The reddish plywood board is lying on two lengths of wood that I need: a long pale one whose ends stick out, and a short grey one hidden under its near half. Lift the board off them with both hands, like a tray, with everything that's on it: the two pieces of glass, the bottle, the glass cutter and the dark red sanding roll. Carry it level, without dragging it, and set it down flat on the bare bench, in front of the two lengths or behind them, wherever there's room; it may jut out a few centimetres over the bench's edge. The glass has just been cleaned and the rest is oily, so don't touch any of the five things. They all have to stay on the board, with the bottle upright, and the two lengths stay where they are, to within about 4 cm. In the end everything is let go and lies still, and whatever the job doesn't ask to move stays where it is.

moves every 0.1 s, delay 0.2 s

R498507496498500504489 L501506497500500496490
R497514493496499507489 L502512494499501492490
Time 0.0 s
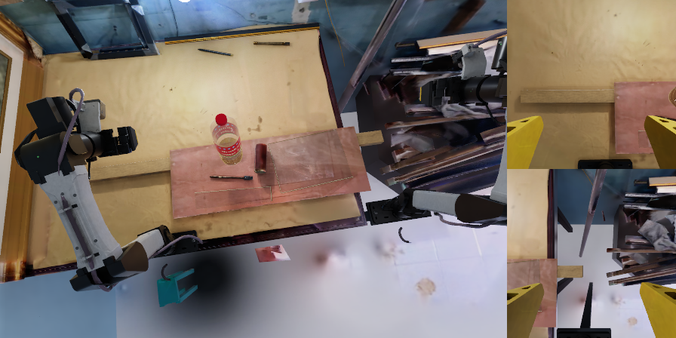C575 R627668351492586551599502513094 L409672320496589546599498513094

R491531483494498514485 L506529487499502485485
R486541475494497519489 L510541482499503480489
R481547470494496523484 L515548478500505476485
R478546470495495525489 L517548480502506474489
R476547471495495525485 L519547482503507474485
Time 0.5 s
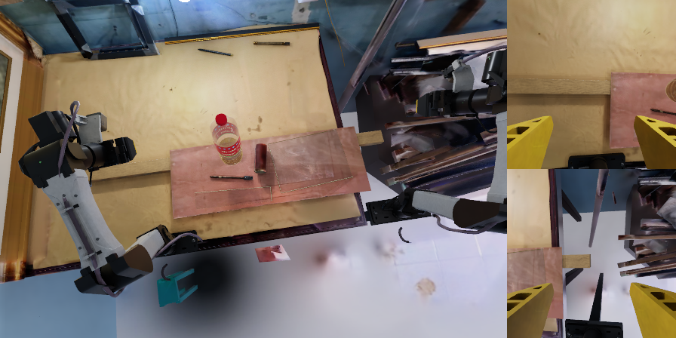C575 R626685344478589539598519511069 L408687313510591540597481517070

R474547473495495526489 L520546484504507474489
R473546475495495526485 L521545486505507474485
R472545476496495526489 L521545487505506474489
R470545479496495526484 L524547491505506474485
R468544481497496526489 L526547493505505474489
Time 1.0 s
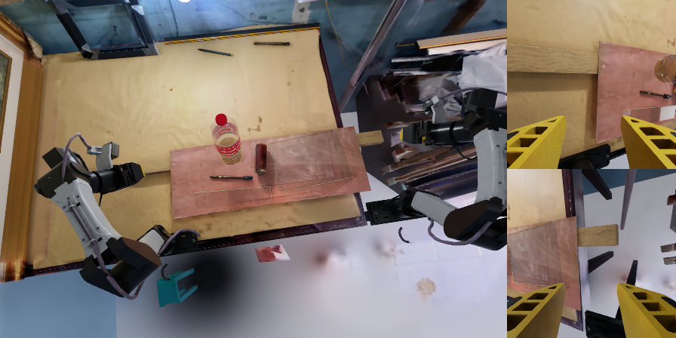C575 R618710330451583524587549507045 L414710302541584536585451517045

R468536488496496526495 L526538499505504474494
R468528492494497527500 L525529503504503474500
R474514499496498522500 L520516508505501479500
R479505501498499518500 L516507509506500484500
R485497503501499512500 L510499508506499491500
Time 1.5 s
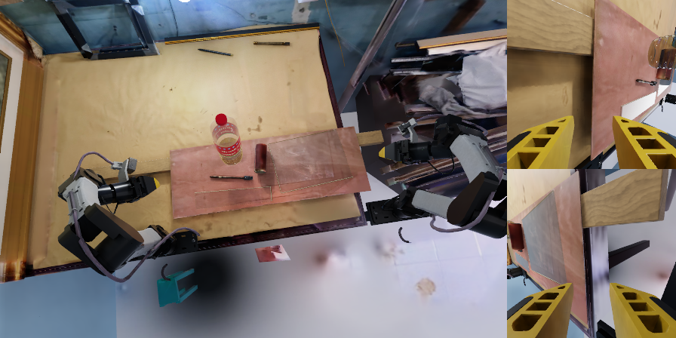C575 R608729324427567513567574501035 L423728300568566531565426515035

R489495503502499508500 L506497507505499494500
R493495503503499505500 L505497505504500496500
R494496502502499504500 L504498504504500496500
R495496502502499504500 L504498504503500497500
R495496502502499503500 L504498504503500497500
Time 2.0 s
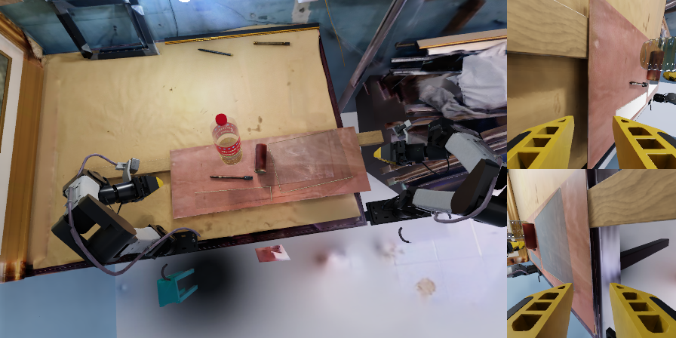C575 R606729324423562513563578501035 L424728301570563533562423513035

R495496502502499503500 L504498503503500497500
R495496502502499503500 L504498503503500497500
R495496502502500503500 L504498503503500497500
R495496502502500503500 L504498503503500497500
R495496502502500503500 L504498503502500497500
R495496502502500503500 L503499503502500497500
R495496502502499503500 L502499502
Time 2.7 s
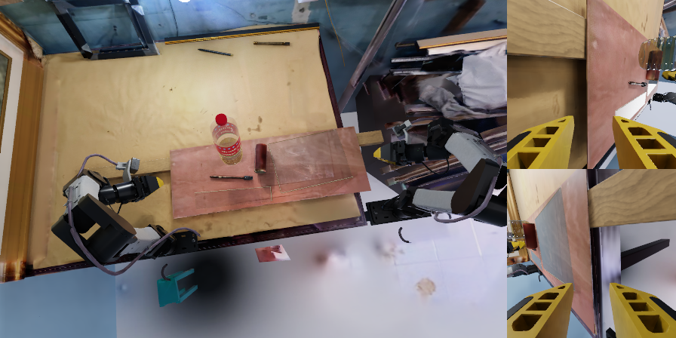C575 R606729324423562513563578501035 L425728301571561534562422512035

R495496501502499503500 L502499502
R496496501502500503500 L501499501
R496496502502500503500
R493501502502500503500 L503505502
R491506502502500503500 L504510503
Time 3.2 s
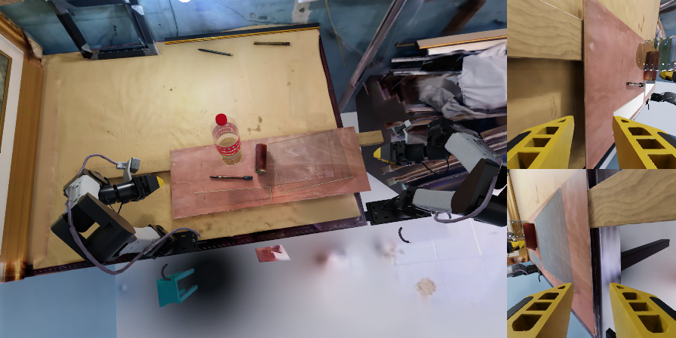C575 R606729324423562513563578502035 L425728301572560534561421511035

R487511501500500503500 L507515503
R484513501499500504500 L510517503498498498500
R481512500497501504500 L512515505498498497500
R478510499496501505500 L514512505497497496500
R476507500496502505500 L515508506496497496500
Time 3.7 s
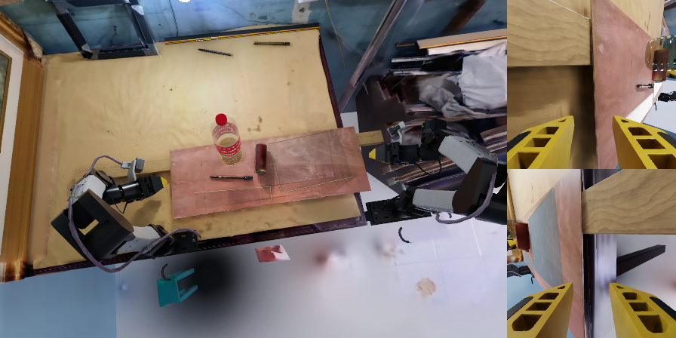C575 R603735326424563515564576507035 L427734303571561535563423507035

R475504500495502505500 L516506507496497496500
R476501499494503505500 L515503507496497496500
R478499499494503504500 L514501507497496496500
R484497499495503504500 L510499505497496496500
R488496498495503503500 L508496503497496497500
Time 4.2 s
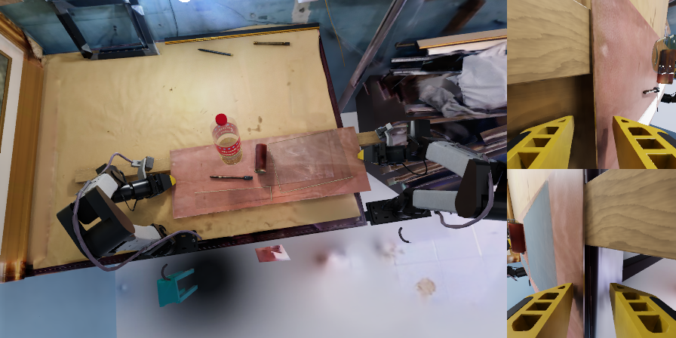C575 R594739327422562514563578506035 L433738306572560534562422508034

R493496499497502502500 L504497501498497498500
R495496500 L502497501
R497497501 L501497502
R497497501 L501497502
R497496501 L501497502
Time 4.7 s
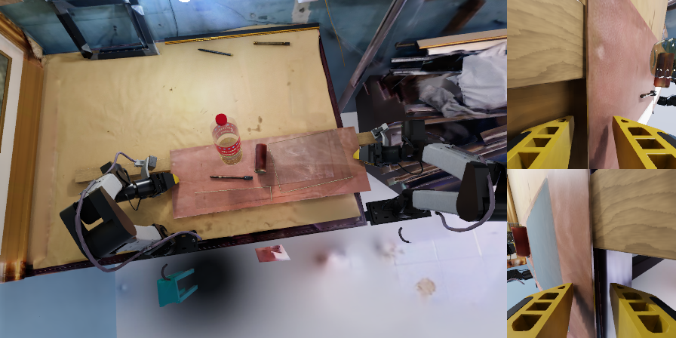C575 R592739326422561513562579501035 L434738306573560534560421511034

R497497500 L501497502
R497497500 L501497502
R497497500 L500497501
R497497501 L500497501
R497496501 L500497501
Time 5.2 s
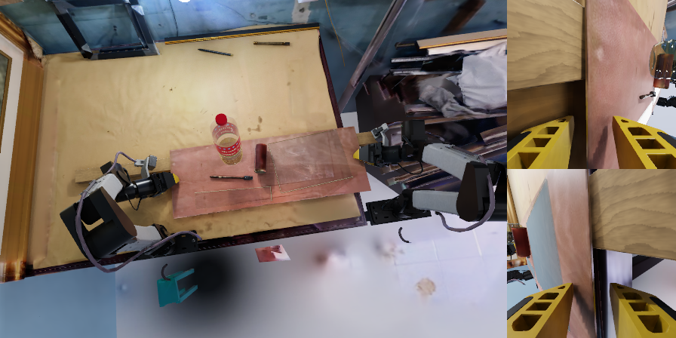C575 R592739326422561513562579501035 L434738306572560534560421512034

R498497501 L500497501
R498497501 L500497501
R498497501 L500498501
R498497501 L500498501
R498497501 L500498501
R498497501 L500498501
R498497501502499501494 L500498501500499500494
R499497501502500501494 L500498501500499500494
R499498500501500501487 L500498501500499500487
R499498500500500501487 L500498501500499500487
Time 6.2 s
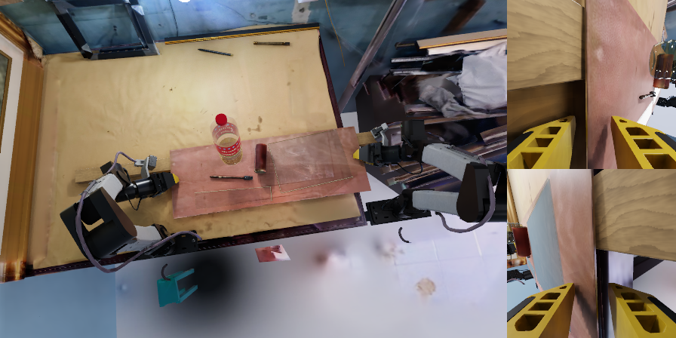C575 R592738327422561514562579502029 L434738306572560534560421512029

R500500499500500500487 L500498501500500500487
R501501500500500499489 L499500500500500500490
R501501500500500499494 L499500500500500501491
R501501500500500499494 L499500500500500501494
R501502500500500499494 L499500500500500501494
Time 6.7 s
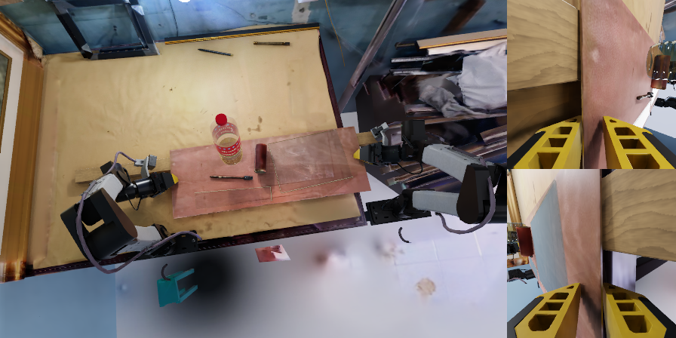C575 R591737327421560514561580503020 L435737307573559535559420512016

R502493502503500499504 L498491503503500501504
R503485505506500500500 L497482505506500502500
R502474508508500500500 L496472508508500502500
R501466512511500501500 L495464512511500502500
R500461516511499501500 L495461514511500502500
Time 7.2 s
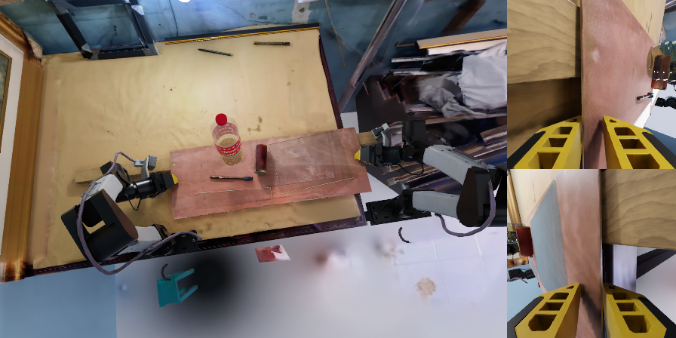C575 R592736325421560514561579502020 L435735305572560534560421512016

R500458519511499501500 L495459516512500501500
R499462522510499501500 L494462519511500501500
R498466523510499501500 L493466521510501501500
R496471529509499501500 L491471528510501501500
R495474535509499500500 L490474534509501501500
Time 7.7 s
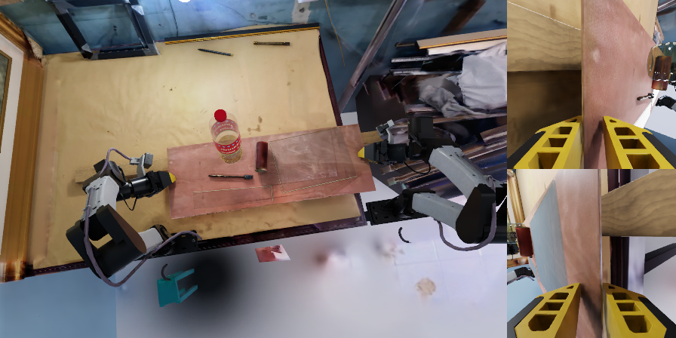C575 R592727326421560515561579503020 L435727306572560535560421512016

R493478544508500500500 L488478543508500501500
R491481550507500500500 L486481549507500501500
R489482559507500500500 L484483557508500501500
R487483566508500500500 L482483563508500501500
R486484569508500500500 L481483568508500501500
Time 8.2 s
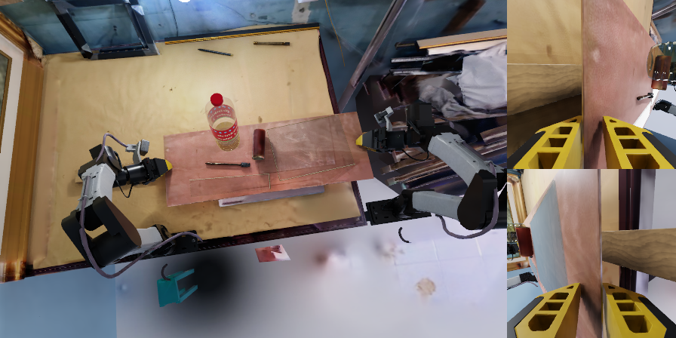C575 R589724338421559515560580504020 L432723319572559536560421511016

R486484570508500500500 L481483569508500501500
R486484571509500500500 L481483569509500501500
R486484571509500500500 L480483568509500501500
R486485570509500500500 L480484568509500501500
R486486570509500500500 L480484568509500501500
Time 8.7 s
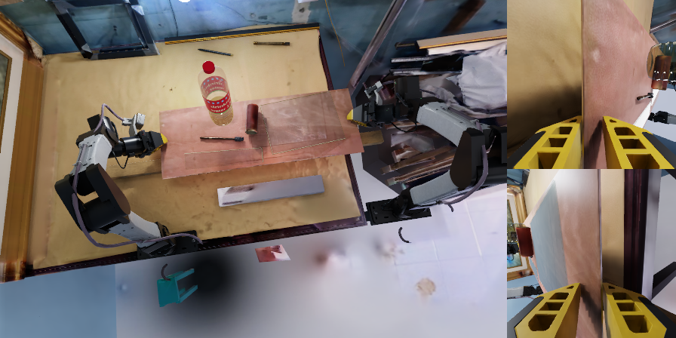C575 R583724362421559516560580504020 L426724342572559536560421510016

R488488563509500500500 L482485561509500502500
R489490558509500500500 L483486555509500502500
R491492548508500500500 L485488545508500502500
R493495542508500500500 L486491540508500502500
R495498533507500500500 L489494530507500501500
